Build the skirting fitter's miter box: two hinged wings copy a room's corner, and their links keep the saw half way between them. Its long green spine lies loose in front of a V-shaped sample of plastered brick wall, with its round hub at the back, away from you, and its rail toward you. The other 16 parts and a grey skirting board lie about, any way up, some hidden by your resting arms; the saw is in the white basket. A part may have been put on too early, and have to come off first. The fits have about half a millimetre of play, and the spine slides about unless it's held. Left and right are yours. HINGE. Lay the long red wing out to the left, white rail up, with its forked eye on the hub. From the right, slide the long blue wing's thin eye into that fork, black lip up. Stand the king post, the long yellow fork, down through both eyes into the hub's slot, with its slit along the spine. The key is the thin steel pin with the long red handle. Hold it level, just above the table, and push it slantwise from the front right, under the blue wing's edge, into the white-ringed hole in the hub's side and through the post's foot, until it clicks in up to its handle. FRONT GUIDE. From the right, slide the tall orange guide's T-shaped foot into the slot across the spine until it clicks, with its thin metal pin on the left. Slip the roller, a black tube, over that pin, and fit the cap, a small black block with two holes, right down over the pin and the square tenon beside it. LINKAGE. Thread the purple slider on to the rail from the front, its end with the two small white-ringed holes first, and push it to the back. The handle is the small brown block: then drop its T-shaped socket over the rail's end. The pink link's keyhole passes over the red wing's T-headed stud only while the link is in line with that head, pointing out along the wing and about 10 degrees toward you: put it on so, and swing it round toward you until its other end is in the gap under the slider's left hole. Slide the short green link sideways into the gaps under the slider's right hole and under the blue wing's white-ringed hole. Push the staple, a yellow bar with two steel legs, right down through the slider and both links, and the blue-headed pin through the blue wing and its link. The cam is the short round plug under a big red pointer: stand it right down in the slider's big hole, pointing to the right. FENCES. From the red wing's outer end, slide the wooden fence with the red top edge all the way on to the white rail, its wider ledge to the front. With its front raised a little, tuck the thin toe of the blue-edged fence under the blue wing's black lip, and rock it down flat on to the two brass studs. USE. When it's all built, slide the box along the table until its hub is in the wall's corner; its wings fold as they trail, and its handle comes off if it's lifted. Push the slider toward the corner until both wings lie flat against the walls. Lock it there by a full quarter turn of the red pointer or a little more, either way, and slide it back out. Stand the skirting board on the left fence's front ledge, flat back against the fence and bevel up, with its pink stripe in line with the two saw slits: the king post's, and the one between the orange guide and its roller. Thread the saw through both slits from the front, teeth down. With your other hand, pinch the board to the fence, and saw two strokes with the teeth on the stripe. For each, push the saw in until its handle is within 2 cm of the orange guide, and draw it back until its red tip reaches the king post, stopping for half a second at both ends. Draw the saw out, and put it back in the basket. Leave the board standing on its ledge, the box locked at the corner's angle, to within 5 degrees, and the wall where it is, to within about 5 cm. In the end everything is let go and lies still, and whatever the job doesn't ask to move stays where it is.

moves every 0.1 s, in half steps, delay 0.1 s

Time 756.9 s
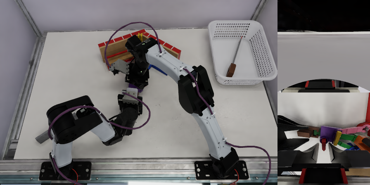C560 R493721388467594495496504600037 L487721375513517598401500513048

R498486499 L497504498
R498488499 L497504498
R498492499 L497504498
L497504498
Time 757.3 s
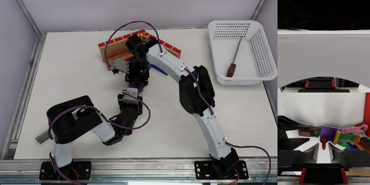C560 R493719389465594496495502600037 L488721375513517598401500513048

L497504498
L497504498
L497504498
L497504498
R502504501 L498504499
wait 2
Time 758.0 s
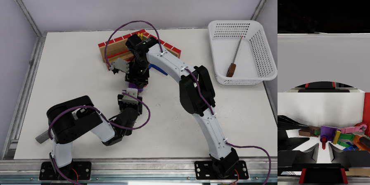C560 R493719389465594496495502600037 L487721375513517598401500513048

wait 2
R500504500498500499464 L500500500500500500460
R500504500498500499464 L500500500500500500460
R500502500498500499478 L500500500500500500465
R500502500500500500488 L501500498500500500483
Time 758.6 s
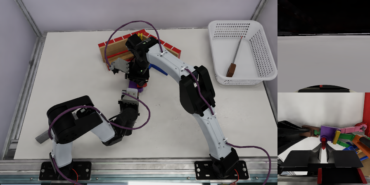C560 R493719389465594496495502600013 L487721375513518598401500513018

R500504500500500500488 L500500500500500500483
R500506500500500500488 L500500500500500500483
R500506500
R500506500
R500506500
R500506500
R500506500
R500506500
R500504500
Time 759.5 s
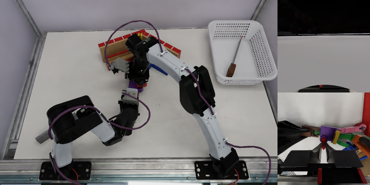C560 R493719389465594496495502600013 L487721375513518598401500513018

hold
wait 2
R499502504500514500490
R497500508500526500490
R495500509502538501490
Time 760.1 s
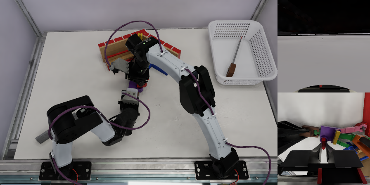C560 R493719389465594497497503600013 L487721375513518598401500513018

R496500515503544502490
R496500515503552502490
R497500513503556500490
R499500512503560500490
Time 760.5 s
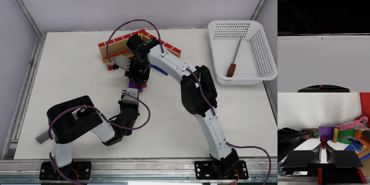C560 R493719389464593502516504599013 L487721375513518598401500513018

R499500512504562498490
R500500510504562498490
R500500510504564498490
R501500508504564498490
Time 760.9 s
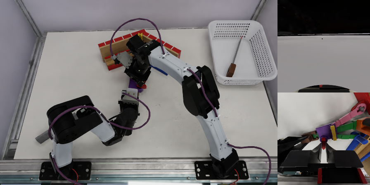C560 R493719389466593511542505591013 L487721375513517598401500513018

R502502507502564497490
R502502507502564497490
R504502505502564497490
R505502504502564497490
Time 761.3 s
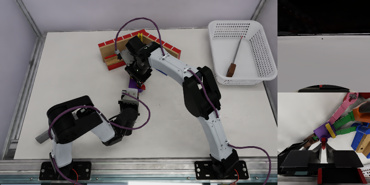C560 R493719390470594519565505576013 L487721375513517598401500513018

R505502504504564495490
R506502502504564495490
R506502502504564495490
R507502501502564497490
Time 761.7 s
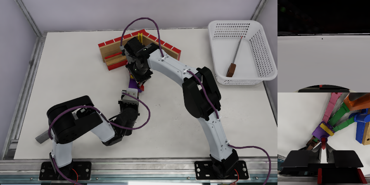C560 R494719390477594526583505555013 L487721375513517598401500513018

R508502499501566496490
R508504499501566496490
R510504497502566494490
R510504497501564493490
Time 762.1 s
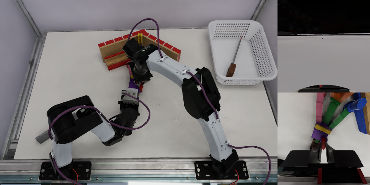C560 R494719390485594531595505530013 L487721375513517598401500513018

R511504496501564493490
R511502496498564493490
R512502494498566493490
R512504491496566492490
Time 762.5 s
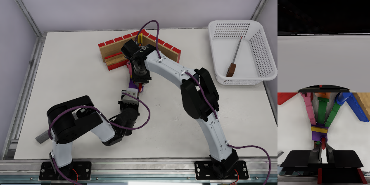C560 R495719390494594533600505503013 L487721375513517598401500513018

R512502491497566490490
R513502490497566490490
R514502488497566490490
R508502493501556493490
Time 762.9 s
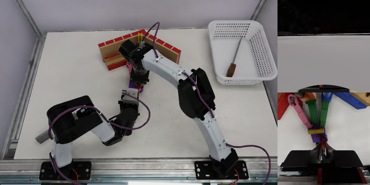C560 R495719390503594533598504479013 L487721375513517598401500513018

R501500498502544494490
R496500502504532495490
R497500500502522494490
R499500502502516494490
